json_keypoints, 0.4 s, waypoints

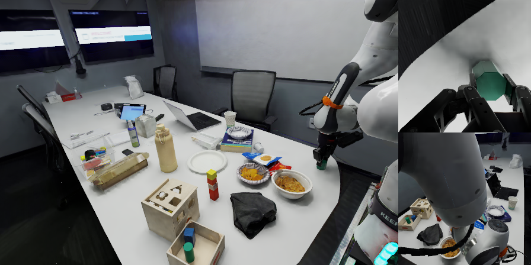R 282 -413 33, 0 0 -100, 24 97 0, 37. Camera 42 499 615, 71 -56 -43, -65 -76 -10
{"arm": {"points": [281.7, -412.8, 152.6, 275.1, -440.7, 32.6, 288.8, -385.4, 32.5]}}

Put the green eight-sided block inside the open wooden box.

{"arm": {"points": [279.6, -409.1, 159.6, 277.2, -419.1, 39.6, 282.1, -399.5, 39.6]}}
